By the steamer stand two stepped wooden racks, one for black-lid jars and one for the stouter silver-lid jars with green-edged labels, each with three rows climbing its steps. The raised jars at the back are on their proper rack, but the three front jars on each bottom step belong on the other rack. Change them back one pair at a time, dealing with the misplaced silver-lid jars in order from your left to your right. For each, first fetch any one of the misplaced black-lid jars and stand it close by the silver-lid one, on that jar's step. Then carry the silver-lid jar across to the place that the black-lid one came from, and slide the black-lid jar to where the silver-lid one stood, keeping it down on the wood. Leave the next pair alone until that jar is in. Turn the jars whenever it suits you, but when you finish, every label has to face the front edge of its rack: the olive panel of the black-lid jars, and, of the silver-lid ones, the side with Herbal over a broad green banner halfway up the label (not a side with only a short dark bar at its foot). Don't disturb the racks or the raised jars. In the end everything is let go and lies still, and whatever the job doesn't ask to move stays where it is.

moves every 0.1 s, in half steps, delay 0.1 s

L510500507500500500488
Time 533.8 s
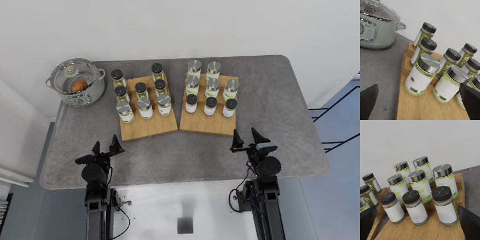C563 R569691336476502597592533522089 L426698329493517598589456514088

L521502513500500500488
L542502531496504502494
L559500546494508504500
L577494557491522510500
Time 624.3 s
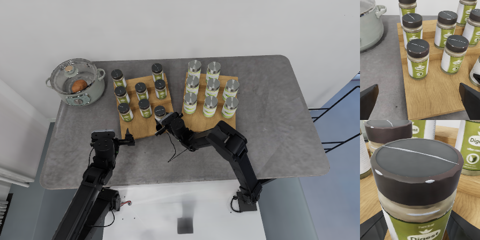C563 R477731375448532579584500555057 L436698339496545589600500505088

R534512540496584500490
R532512536496576498490
R532512532496566498490
R530512532496540496490
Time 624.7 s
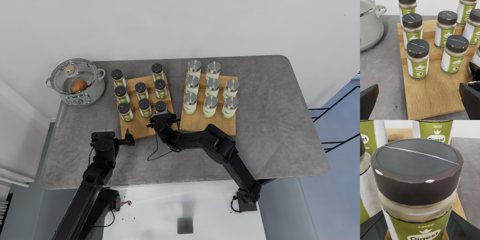C563 R479731382487532594599502513057 L436698339496545589600500505088

R528512530498520496490
R522510527498508496490
R519510525498504496490
R513512517
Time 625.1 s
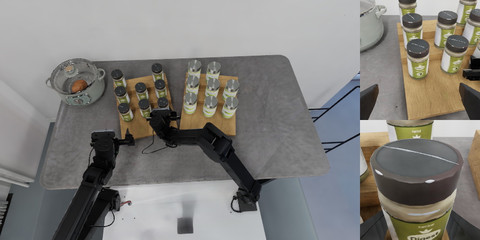C563 R482731387494532594600502505057 L436698339496545589600500505088

R509512513
R506510504498502496525
R504512498498502496525
R504512496498502496521
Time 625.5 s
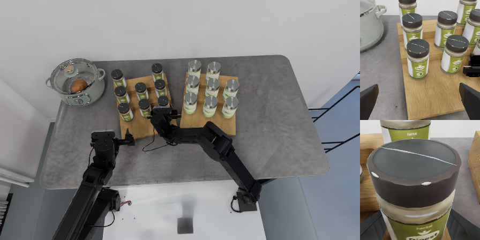C563 R482731389494532594600502505069 L436698339496545589600500505088

R504508498
R506508498
R506508498
R504506498
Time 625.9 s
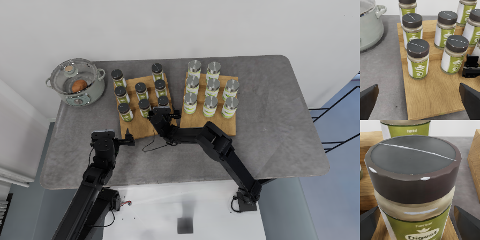C563 R483732389495533594600501505081 L436698339496545589600500505088

R504504498
hold
hold
hold
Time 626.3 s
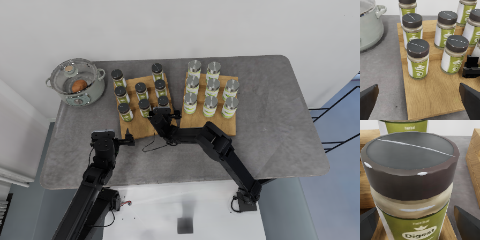C563 R483732389496533594600500504081 L436698339496545589600500505088

R501494490
R501488480
R500464464
R499442456
R501416448502500502508
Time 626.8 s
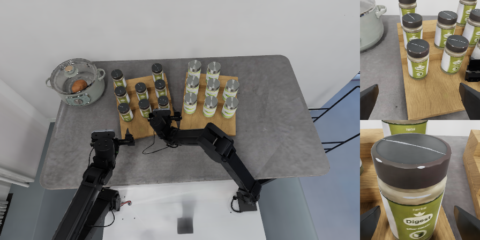C563 R483727383496533594600499505081 L436698339496545589600500505088

R503404442500502502508
R509394442
R513396443
R529412450
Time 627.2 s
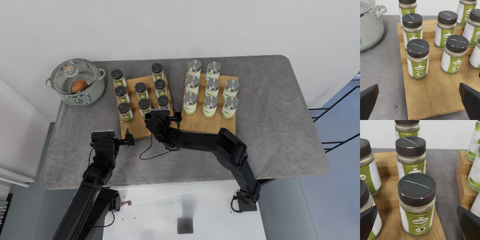C563 R484707372496533594600500504088 L436698339496545589600500505088

R541424452
R546444461
R546456469
R535472478
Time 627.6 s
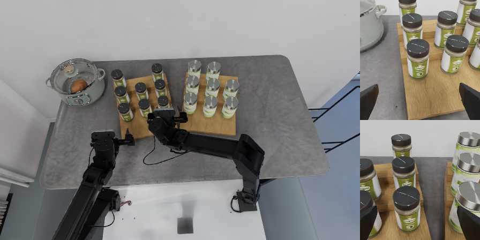C563 R492695365496533594600500504088 L436698339496545589600500505088

R523482485
R510492493
R504494496
R502494498
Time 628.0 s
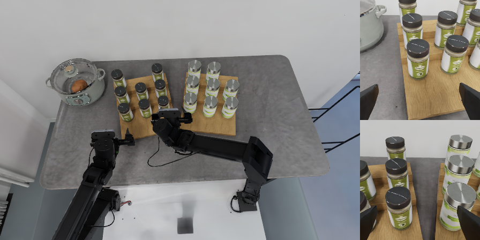C563 R494693363497533594600499504088 L436698339496545589600500505088

R502494498
R502494498
R502494498
R502496498
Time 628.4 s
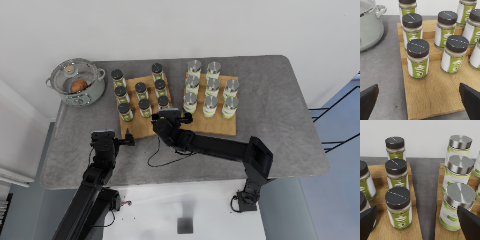C563 R494693363497533594600500504088 L436698339496545589600500505088

hold
hold
hold
hold
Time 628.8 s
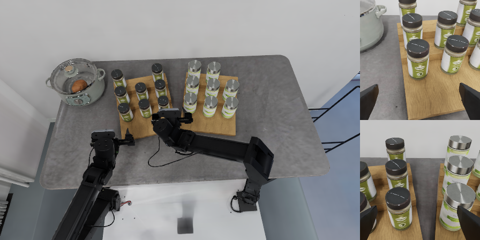C563 R494693363496533594600500504088 L436698339496545589600500505088

hold
hold
hold
hold
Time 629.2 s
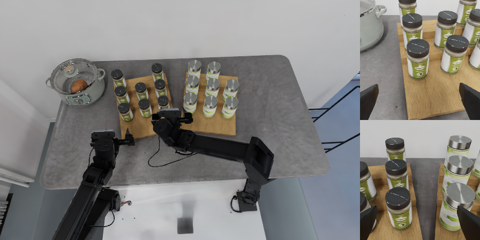C563 R494693363496533594600500504088 L436698339496545589600500505088

hold
hold
hold
hold
